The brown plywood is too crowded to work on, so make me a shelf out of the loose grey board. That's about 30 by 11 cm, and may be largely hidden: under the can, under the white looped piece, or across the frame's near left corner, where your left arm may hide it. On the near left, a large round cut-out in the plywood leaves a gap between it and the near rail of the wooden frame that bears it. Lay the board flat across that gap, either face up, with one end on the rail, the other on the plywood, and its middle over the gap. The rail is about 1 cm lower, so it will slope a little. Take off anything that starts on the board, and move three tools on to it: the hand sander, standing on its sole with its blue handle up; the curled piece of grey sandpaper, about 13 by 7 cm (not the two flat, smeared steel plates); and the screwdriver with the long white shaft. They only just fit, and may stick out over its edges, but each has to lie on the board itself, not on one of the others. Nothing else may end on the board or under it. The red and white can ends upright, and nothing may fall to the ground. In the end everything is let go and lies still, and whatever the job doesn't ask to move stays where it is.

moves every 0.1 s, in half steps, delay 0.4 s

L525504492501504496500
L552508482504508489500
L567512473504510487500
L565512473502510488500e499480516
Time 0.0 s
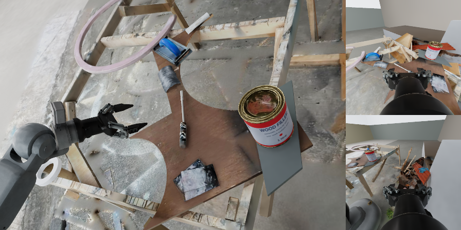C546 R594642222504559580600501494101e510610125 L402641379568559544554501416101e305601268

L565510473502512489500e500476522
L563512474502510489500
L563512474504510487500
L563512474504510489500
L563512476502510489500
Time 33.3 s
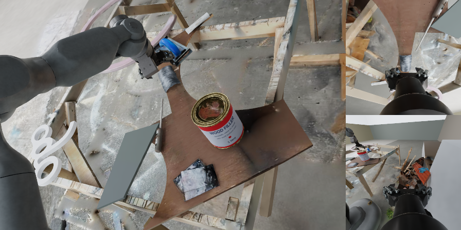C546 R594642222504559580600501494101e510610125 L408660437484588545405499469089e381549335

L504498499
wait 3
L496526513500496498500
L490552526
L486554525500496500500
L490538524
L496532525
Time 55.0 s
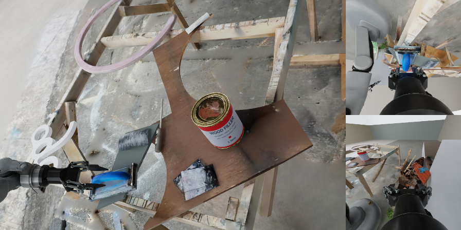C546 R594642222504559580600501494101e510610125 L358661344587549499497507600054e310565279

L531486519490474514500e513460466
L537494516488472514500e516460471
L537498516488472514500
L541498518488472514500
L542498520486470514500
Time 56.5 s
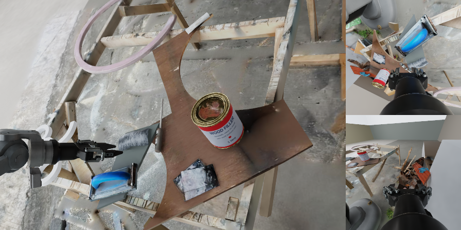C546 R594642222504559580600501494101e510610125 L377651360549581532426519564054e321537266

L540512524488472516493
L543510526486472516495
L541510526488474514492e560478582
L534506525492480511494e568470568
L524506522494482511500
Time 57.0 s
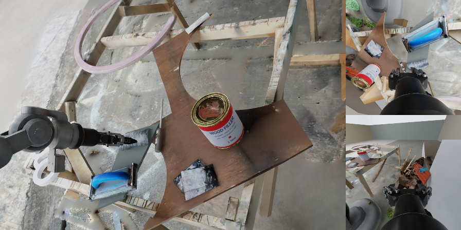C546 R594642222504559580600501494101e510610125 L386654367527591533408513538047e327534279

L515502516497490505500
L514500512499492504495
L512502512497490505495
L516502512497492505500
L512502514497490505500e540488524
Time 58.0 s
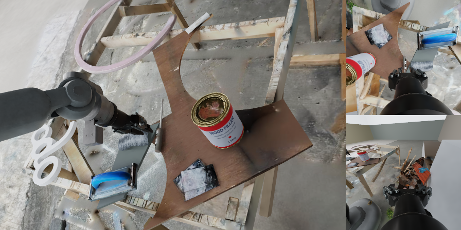C546 R594642222504559580600501494101e510610125 L397658373504597524400502508035e348528302

hold
hold
L503522508
L504546514
L502554512
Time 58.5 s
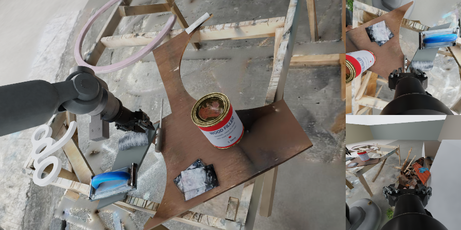C546 R594642222504559580600501494101e510610125 L398659375501597523400499505035e352527306

L502548514
L504540512
L502534510
L504524510
L501516508
L503506504500500498465
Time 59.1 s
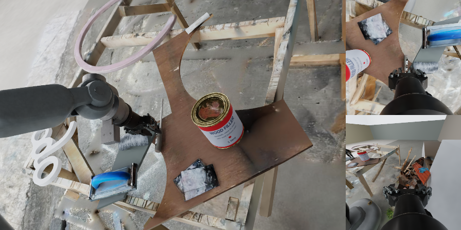C546 R594642222504559580600501494101e510610125 L398669377500597523400499505035e354532313

L502502502500500498465
L500500502500500500476
L500500502502500500482
L500500502502500500482
L502500500500500500482
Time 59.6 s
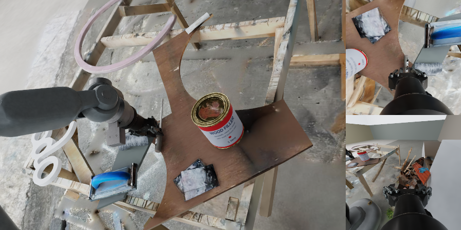C546 R594642222504559580600501494101e510610125 L399674378501597523400500505022e355535316

L500490500
L500482502
L500456502
L498436500
L499424504e483472458
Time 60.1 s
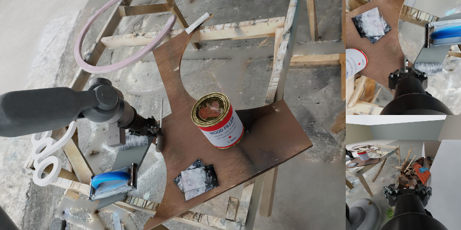C546 R594642222504559580600501494101e510610125 L399674378501597523400500505019e354535315

L498426500e483476458
L500458500
L498488502
L496502501
hold
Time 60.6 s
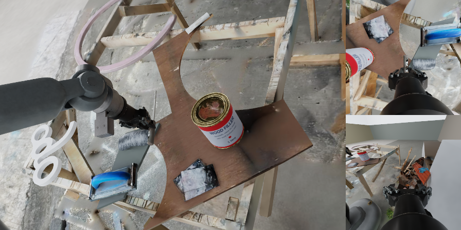C546 R594642222504559580600501494101e510610125 L399660378501597523400500505019e352530309

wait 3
L487500494500516500490
L472502490500532500490
L467502485500536498490
L469502483500536498490
L471502484500536498490e469506471
L471502484500536500490e481496473
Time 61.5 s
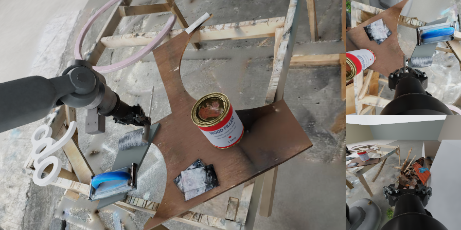C546 R594642222504559580600501494101e510610125 L397656378502597524401499514019e348529305

L465500485500538502490
L469500485500538500490
L469502485500536498490e496488476
L470500489502536498490e521466480
L458498489500536502490
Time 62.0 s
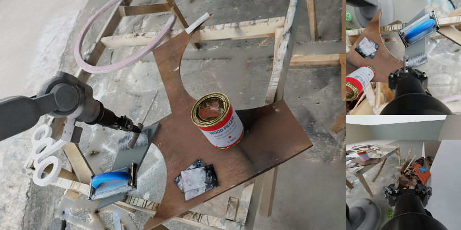C546 R594642222504559580600501494101e510610125 L388657375510597522412499547019e338533298

L462500488500536502490
L464498492502536502490e531468493
L466498487502536500490e534466499
L460498488500536502490
L462500488500536502490
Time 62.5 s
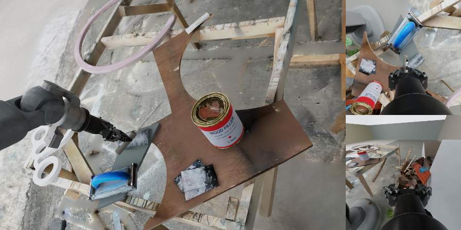C546 R594642222504559580600501494101e510610125 L380657370518597517434499575019e335532293

L464498492502536502490
L464498490500536500490
L466500489500536500490
L466502491502534500490
L470508493502530500490
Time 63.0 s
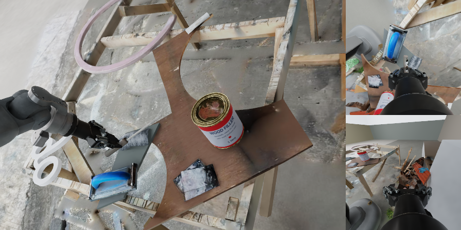C546 R594642222504559580600501494101e510610125 L371657367523597511464498593019e338528291

L473516494500526500490e504504514
L483528495500518500490e505508519
L485536496500510502490
L495526497
L500522498
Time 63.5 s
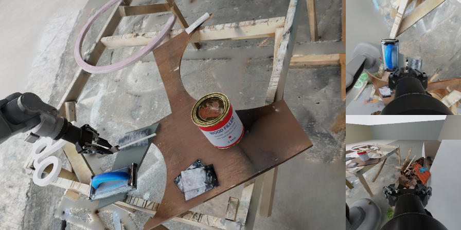C546 R594642222504559580600501494101e510610125 L363659364525597504495497600019e337530292

L500522500
L500524498
L500520500
L500516500
L502510500
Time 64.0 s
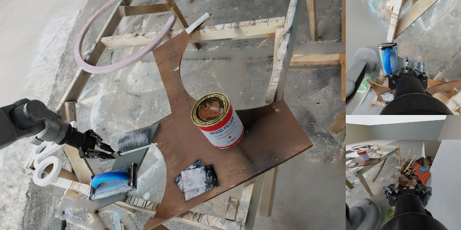C546 R594642222504559580600501494101e510610125 L361666363525597502502497600019e337532296

L502510502
L502514502
L502514502
L502506502500500500514
L502500502500500500514e507496505
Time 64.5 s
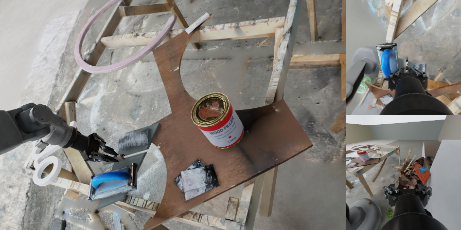C546 R594642222504559580600501494101e510610125 L361670363525597502501497600019e336535298

L502498502500502500512
L502498502500502500505
hold
hold
hold
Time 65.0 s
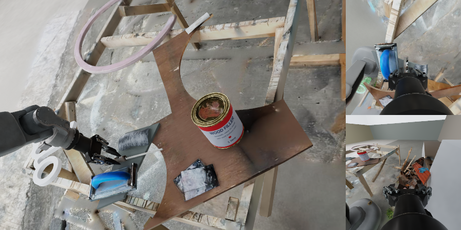C546 R594642222504559580600501494101e510610125 L361672363525597502501498600029e336536299

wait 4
L498474500
L498450500
L501438504
L500442498
L500416498e533452464
L500392498e543444455
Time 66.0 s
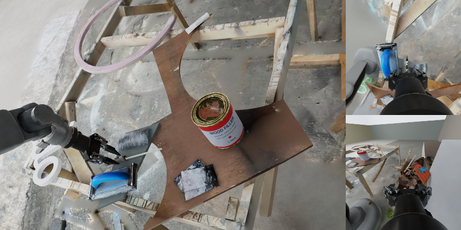C546 R594642222504559580600501494101e510610125 L361669363525597501503498600032e337534298

L499430504
L499482504
L501504496
L501502496
L501502496
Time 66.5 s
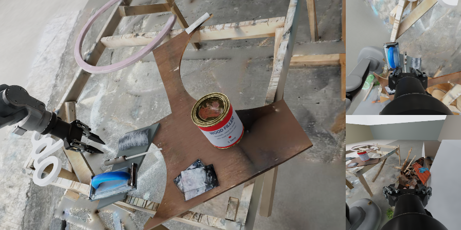C546 R594642222504559580600501494101e510610125 L361648363525597502503498600032e343524290

hold
hold
hold
hold
hold
hold
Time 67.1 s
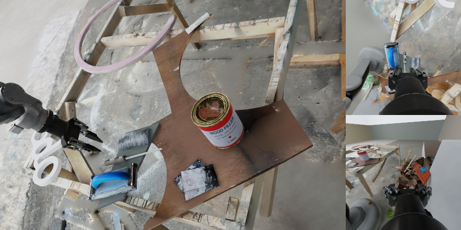C546 R594642222504559580600501494101e510610125 L361647363525597502502498600032e344523289

hold
hold
hold
hold
hold
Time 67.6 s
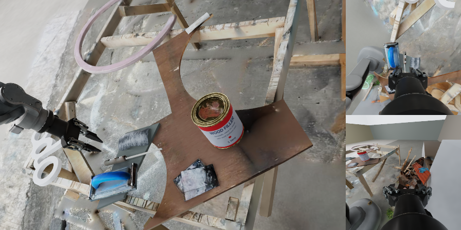C546 R594642222504559580600501494101e510610125 L361647363525597502502498600032e344523289

hold
hold
hold
hold
hold
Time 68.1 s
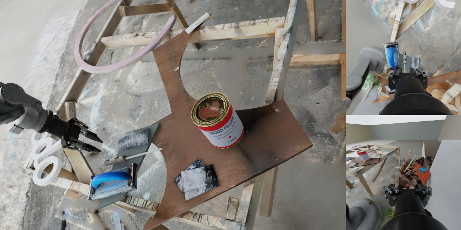C546 R594642222504559580600501494101e510610125 L361647363525597502502498600032e344523289

done
